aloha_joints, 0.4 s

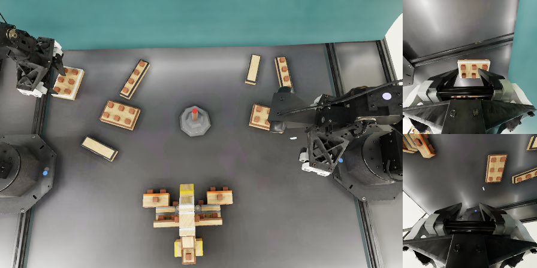R joints -6 -25 41 1 75 13, 20 -254 149, -1 -1 -100, 95 -32 -1, 50. L joints 72 -3 45 0 49 -95, 252 383 40, -1 0 -100, 98 -22 -1, 55. Camera -120 -7 704, 29 -2 -96, -3 -100 1
[1.260, -0.059, 0.787, 0.000, 0.849, -1.657, 0.92, -0.106, -0.439, 0.719, 0.015, 1.301, 0.222, 0.83]

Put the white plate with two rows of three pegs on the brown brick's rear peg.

[1.268, -0.022, 0.806, 0.000, 0.799, -1.647, 0.92, -0.106, -0.439, 0.719, 0.015, 1.301, 0.222, 0.83]
